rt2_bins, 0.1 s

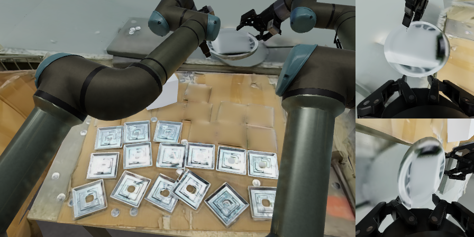R 957 -247 55, 29 59 -75, 2 78 62, 88. L 884 -81 31, 11 -41 -90, -97 -26 0, 65. Camera -6 0 663, 64 3 -77, 2 -100 -2

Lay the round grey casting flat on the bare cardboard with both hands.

0 128 128 128 128 128 128 0 128 128 128 128 128 128 64
